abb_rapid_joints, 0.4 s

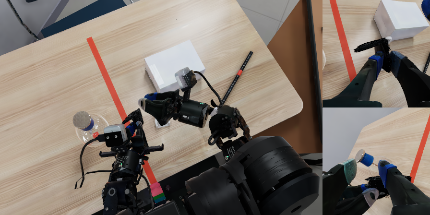R joints -22 10 7 110 62 25 -42, 266 -62 211, 69 70 -21, 37 -58 -72, 28. L joints 26 -5 28 110 -13 2 18, 233 -23 150, 76 -49 -43, -35 -86 36, 9. Camera 43 -4 872, 27 -13 -95, -43 -90 0
T_ROB_R: MoveAbsJ [-22.3,10.4,6.8,110.3,62.4,25.5,-41.8], vmax, fine, tool0;
T_ROB_R: g_MoveTo 28.0;
T_ROB_L: MoveAbsJ [26.3,-5.4,28.1,109.6,-12.9,2.4,17.9], vmax, fine, tool0;
T_ROB_L: g_MoveTo 9.5;

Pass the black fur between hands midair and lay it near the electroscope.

T_ROB_R: MoveAbsJ [-36.6,19.2,16.8,117.8,74.4,29.9,-41.2], vmax, fine, tool0;
T_ROB_R: g_MoveTo 27.6;
T_ROB_L: MoveAbsJ [22.1,-2.1,27.4,118.9,-20.9,25.2,54.2], vmax, fine, tool0;
T_ROB_L: g_MoveTo 0.0;
